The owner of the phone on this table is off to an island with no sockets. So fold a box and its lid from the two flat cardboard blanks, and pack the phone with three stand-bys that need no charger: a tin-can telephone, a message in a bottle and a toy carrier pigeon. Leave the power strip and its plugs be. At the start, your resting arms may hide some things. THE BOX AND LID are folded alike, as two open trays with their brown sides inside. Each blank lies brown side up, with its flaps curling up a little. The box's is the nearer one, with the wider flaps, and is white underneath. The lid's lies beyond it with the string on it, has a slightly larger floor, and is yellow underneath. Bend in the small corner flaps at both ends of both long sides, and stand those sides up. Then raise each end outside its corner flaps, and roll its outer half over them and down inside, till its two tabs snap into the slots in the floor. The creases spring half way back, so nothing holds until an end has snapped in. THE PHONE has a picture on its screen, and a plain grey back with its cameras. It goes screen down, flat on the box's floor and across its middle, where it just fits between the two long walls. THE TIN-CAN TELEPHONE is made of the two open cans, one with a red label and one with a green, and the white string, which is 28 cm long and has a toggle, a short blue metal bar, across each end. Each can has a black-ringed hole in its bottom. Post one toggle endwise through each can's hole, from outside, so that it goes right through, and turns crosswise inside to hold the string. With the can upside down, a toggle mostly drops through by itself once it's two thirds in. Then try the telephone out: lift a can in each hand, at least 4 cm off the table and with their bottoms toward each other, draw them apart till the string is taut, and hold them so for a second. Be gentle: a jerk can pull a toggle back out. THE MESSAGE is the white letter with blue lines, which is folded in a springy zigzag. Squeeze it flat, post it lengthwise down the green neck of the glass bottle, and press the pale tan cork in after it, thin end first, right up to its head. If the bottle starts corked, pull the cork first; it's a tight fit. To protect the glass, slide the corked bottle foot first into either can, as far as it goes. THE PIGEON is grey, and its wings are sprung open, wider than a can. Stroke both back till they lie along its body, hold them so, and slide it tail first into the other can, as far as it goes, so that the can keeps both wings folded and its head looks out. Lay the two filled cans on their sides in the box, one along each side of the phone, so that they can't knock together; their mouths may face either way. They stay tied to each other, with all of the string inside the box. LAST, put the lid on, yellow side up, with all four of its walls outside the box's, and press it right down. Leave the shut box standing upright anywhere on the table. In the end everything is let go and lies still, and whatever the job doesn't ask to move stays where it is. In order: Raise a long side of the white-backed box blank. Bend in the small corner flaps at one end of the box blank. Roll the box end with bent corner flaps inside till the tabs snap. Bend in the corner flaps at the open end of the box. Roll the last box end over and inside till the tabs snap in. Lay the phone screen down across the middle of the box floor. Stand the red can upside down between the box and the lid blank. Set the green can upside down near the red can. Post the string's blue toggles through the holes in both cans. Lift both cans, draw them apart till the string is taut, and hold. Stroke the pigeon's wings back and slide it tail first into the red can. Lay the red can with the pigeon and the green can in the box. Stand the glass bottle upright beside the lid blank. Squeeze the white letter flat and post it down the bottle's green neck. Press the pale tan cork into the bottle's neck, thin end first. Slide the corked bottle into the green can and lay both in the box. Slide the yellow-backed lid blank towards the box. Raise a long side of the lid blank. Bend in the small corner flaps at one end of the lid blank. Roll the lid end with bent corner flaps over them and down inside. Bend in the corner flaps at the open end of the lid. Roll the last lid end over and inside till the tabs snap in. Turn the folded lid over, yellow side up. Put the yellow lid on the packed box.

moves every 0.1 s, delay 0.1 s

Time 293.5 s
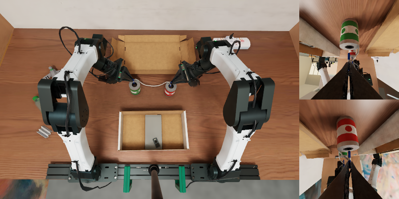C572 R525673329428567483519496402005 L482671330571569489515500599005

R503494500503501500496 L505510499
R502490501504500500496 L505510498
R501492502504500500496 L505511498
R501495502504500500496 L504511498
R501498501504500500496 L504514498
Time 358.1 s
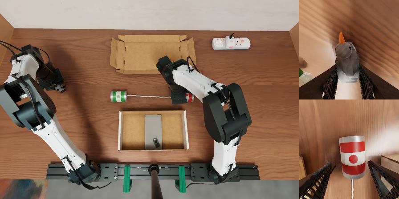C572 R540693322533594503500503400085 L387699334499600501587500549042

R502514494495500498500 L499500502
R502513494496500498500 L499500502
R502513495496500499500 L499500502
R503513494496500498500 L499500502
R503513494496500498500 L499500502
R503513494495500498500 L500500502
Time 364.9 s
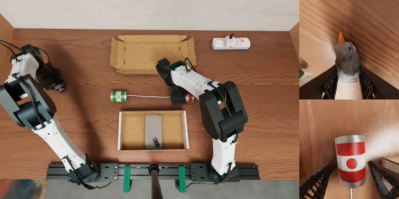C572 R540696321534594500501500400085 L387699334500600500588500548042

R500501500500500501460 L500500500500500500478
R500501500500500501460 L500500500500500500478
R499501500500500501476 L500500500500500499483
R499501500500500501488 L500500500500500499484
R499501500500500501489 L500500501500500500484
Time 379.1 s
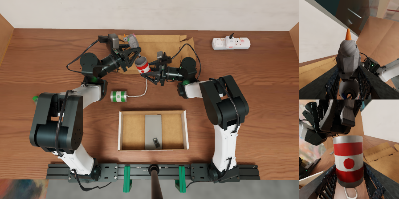C572 R492664340400499510509528595052 L490636351583489554546459421036

R500497500
R500497500
R501498500
R500498500 L501502499
R500498500 L502505499
R500498500 L502506499
R500498500 L502509498
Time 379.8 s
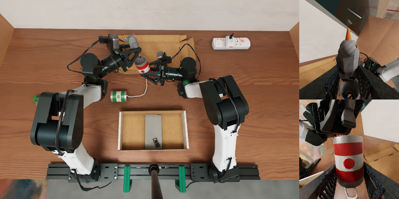C572 R492664340400499510509528595052 L490637351583489554546459421036

R500498500 L502510497
R500498500 L503510496
R500498500 L503513496
R500498500 L502515495
R500498500 L502515496
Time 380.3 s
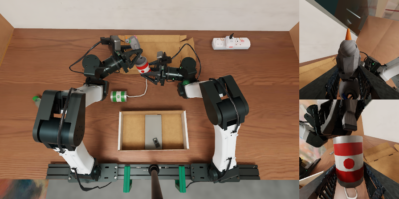C572 R492664340400499510509528595052 L491639350584488553545460420036

R501498500 L501515496
R500498500 L502514495
R500498500 L501513496
L501514496
R500498500 L501514497
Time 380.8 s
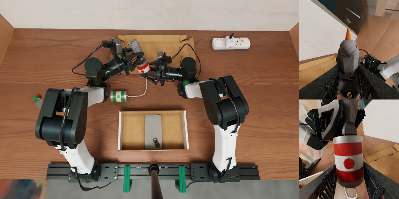C572 R492664340400499510509528595052 L492642349585489552544460420036

L501514497
L501515497498498501490
L500514497
L500513497
L499510498
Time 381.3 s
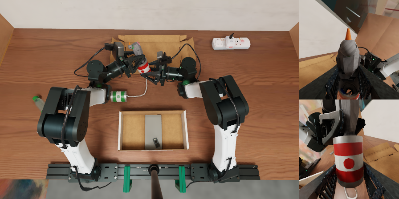C572 R492664340400499510509528595052 L493645348585489552543459420036

L499509499
L499509499
L499509499
L499509499
L499509499
L499509499
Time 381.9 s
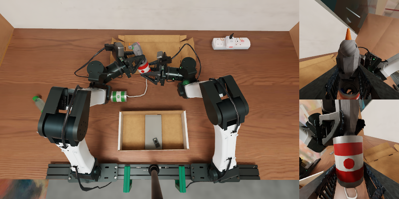C572 R492664340400499510509528595052 L493645348584488553544460420036

L500509498
L500508498
R500498500 L501507498
R500498500 L502507497
R500498500 L502508496
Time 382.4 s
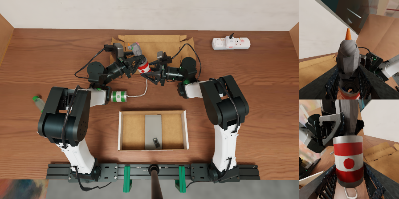C572 R492664340401500510510529595052 L493645348583488554546460421036

R500498499 L502508495497502500490
R499498499 L502507496497502500490
R499498500 L502507498498502501490
R499498500 L502507498
R500498500 L502507498498502501490
R500498500 L503506498498502500490
R499498500 L502506498497502500490
R499498500 L502507498497502500490
R499498500 L502507498497502500490
R499498500 L503506498497502500490
R500498500 L503506498497502500490
R500498500 L503506498497502500490
R500498500 L503506498497502501490
L503507497497502501490
R500498500 L503506496497502500490
L503506495497503500490
L503507497497502500490
R500498501 L502506498
L502506498
L502506498
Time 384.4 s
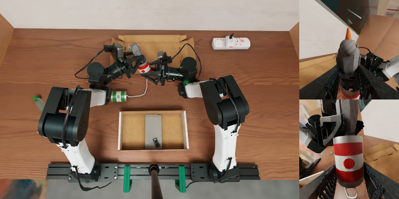C572 R493664340400500510509529595052 L492645349583488555547460421036

L502506498
L502506498
L502506498
L502506498
L502506498
L502506498
L502506498
L502506499496504506490
L502508500493506511490
R500498500 L503505498495508515490
R498497499 L503503496498510516490
R498498498 L501500496503508512490
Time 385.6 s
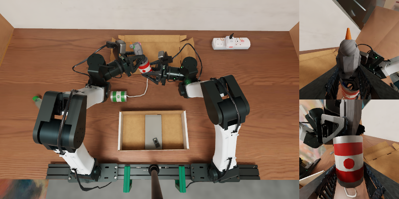C572 R494665340401500510510529595052 L494648349586506551547452426036

R498497498 L500498496507506507490
R498498498 L499498496507504504490
R498498499 L499499497504503503490
R498498499 L499499497503502502490
R498498499 L499499498502502502490
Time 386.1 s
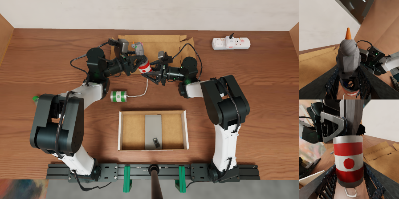C572 R493665340401500510510529595052 L494648349587508548547458422036

R498498499 L498499498502502501490
R498498499 L498499498502502501490
R498498499 L498500498502501501523
R498498499 L498500498502501501523
R498499500 L499501497501502501516
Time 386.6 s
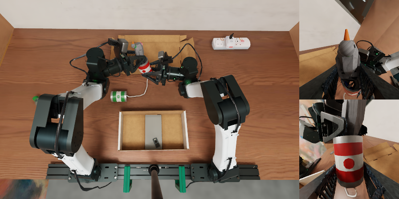C572 R493664340400499509508527596052 L493648349587508549548458423057

R498501502 L501501496
R498501502 L501501496
R498501502 L501501496
R498501502 L502501496501502501500
R498501502 L501501496
R498500502 L501501496
R498500502 L501500496501502501500
R499500502 L501501496501502501500
R499500502 L501500496501502501500
R499500502 L501500496501502501500
R499500502 L501500496501502501500
R499500502 L502499497502502501500
R499500502 L504499497502502501500
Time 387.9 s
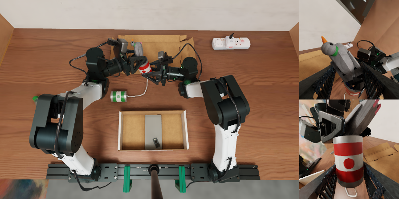C572 R493664340400499509508528596052 L493648349587509549548458423058

R499499502 L503498499503502501500
L503498500503502501500
L504497499503502501494
L504496498503502501494
L505495497503502501492
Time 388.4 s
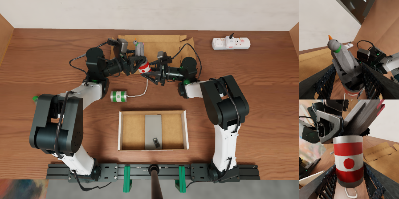C572 R493664340401500510510529595052 L493648349587509549548458423055

R501498499 L505495496503502501495
R501498499 L505495495503502501495
R501498498 L504495495503502501500
R501498498 L504495494503502501494
R501498498 L504495493503501501500
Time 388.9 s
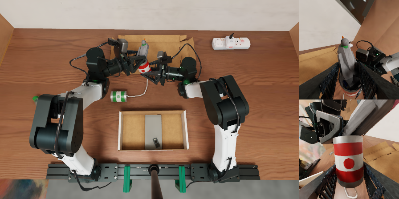C572 R493665341401500512511529595052 L494648349587508549547458423045

R501498497 L504495493502501501500
R501498497 L503496494
R501498498 L503496494502501501500
R501498497 L503496495
R501498497 L503496495502501501500
R501498497 L503496495502501501500
R501498497 L503496495502501501500
R501498498 L503496495502501501500
R501498498 L503496495502501501500
R501498498 L503496495502501501500
R501498498 L503496495502501501495
R501498498 L503497494502501501495
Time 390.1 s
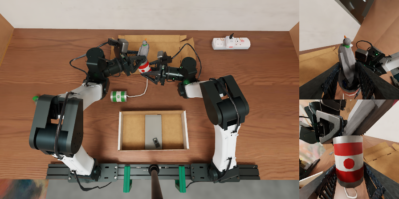C572 R493665341401500512511529595052 L494647349587508549547458423042

R501499498 L503497495502501501495
R501498498 L503497495502501501495
R501499498 L503497495502501501495
R501499498 L503497495502501501508
R501499498 L503497495
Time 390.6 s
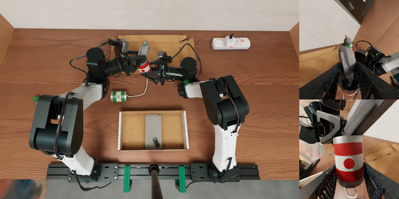C572 R493664341401500512511529595052 L494647349587508549547458422040

R501499498 L503498495
R501499498 L503497495
R501499498 L503498495
R501499498 L503498495
L503498495
L503498495
L502498496
L502498496
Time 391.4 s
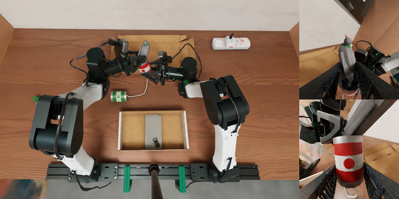C572 R493664341401500511511529595052 L494647348587508548547458422040

L502498496
L501498496502501501505
L500498497
L500498497
L500498497
L499497498
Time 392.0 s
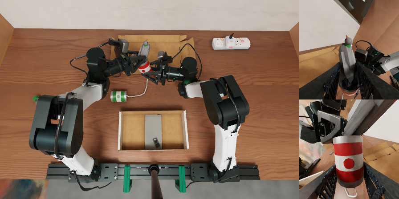C572 R493664340401500510510529595052 L495647348587508548547458422039

L499495498503500501500
L498494499504500501500
L498493499505500501500
L498492499505500501500
L497491500505500501500
L497492500505500501505
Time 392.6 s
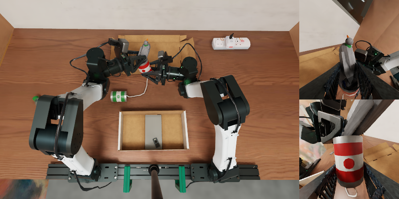C572 R493664340401499510510529595052 L495646348587508548547459421039

L497492500504500501500
L497492500504500501500
L497493500504500501500
L497493500504500501500
L497493500504500501500
L497493500503500501500
L497492500503500501500
L497490501505499500500
L496487502506499500500
L496486503507499500500
R499503500 L496485504506499500500
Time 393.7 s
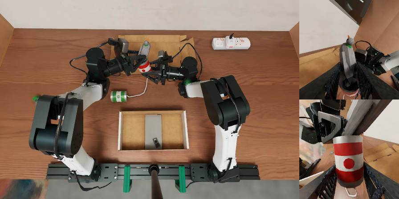C572 R493663340401499511510528595052 L494645348588506548546461420036

R499503500 L496486504506499500500
R499504500 L496487504505499500500
R499504500 L496487504505499500500
R499504500 L496488504505499500506
R499504500 L497487504505499500500
R499504499 L497488504505500500500
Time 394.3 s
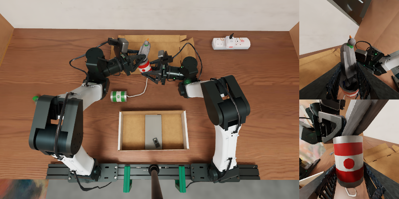C572 R493663341401499511510528595052 L494645348587506548547462420034

R500504499 L497488503505500500500
R500504499 L497488503505500500500
R499504499 L497488503505500501500
R500504499 L497488503505500501500
R500503500500499499490 L498491503505500500514
R501503502501500499490 L500494502504500500500
R501502503504500499490 L500492501506500500494
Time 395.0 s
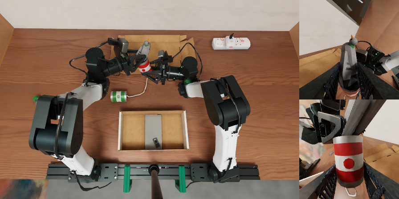C572 R493663340401499511510527596052 L494645349587506548547463420043

R501502505505500499490 L500491501508500500493
R502500507507500499490 L499489500511500499493
R502499509509500499490 L499488499513499499500
R502499510510500499490 L498489498513499499500
R503499510511500498490 L498490498513499500500
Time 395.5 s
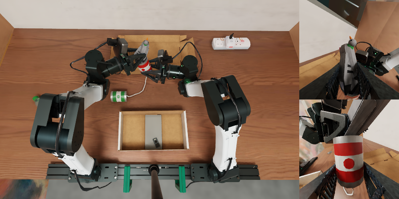C572 R493660342401498510510514598052 L494641348587497548546474415035

R504499511512500498490 L499491498513500500500
R504498511513501498490 L499490497514500500500
R504496511514501498490 L500489496515501500500
R504497511513500498490 L499490496514500500500
R504496511513500498490 L499491497513500500500
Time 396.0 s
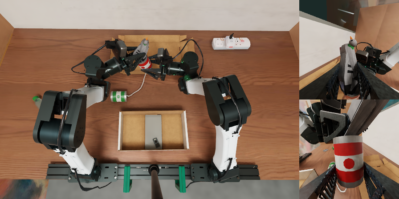C572 R493658344401498510510496599052 L494637347587487548547490412035

R504496511512500499490 L500491496512500500500
R504498510511501499490 L500493497511501500500
R504498510509500499490 L500493497510501500500
R504500509507500498490 L500495498508501500500
R504500509505500499490 L500496499507501500500
